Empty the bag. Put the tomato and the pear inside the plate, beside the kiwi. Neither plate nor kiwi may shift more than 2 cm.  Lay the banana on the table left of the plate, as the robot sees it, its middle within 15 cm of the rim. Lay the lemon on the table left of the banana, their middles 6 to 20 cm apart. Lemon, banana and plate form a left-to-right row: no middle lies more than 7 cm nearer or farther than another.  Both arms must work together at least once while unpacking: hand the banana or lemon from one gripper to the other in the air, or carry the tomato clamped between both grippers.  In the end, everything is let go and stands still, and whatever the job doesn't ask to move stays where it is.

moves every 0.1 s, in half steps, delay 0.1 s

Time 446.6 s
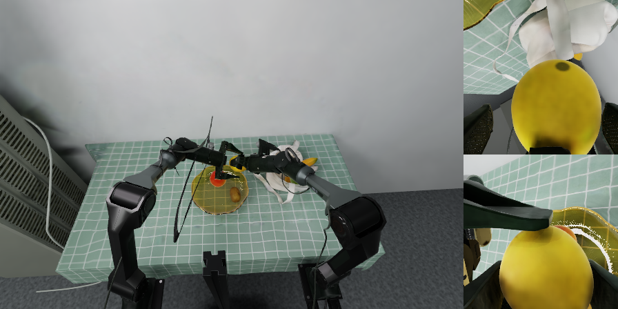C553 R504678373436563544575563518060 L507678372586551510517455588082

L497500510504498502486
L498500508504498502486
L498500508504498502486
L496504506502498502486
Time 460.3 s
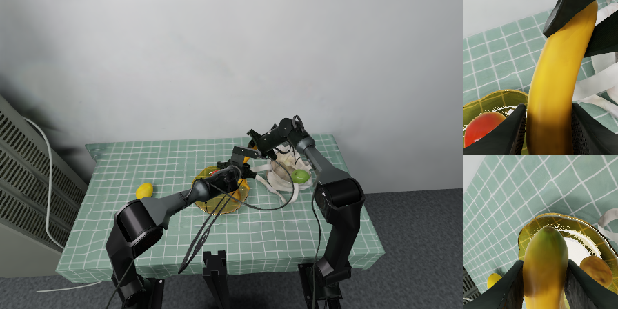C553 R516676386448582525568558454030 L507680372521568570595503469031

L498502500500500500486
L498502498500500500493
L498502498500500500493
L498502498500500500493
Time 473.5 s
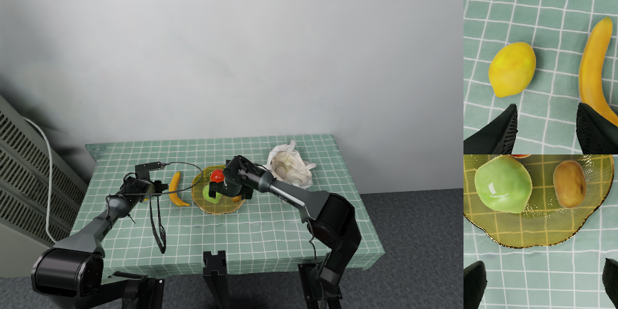C553 R495685342487598516599513501092 L422692352484587547597505523045

done
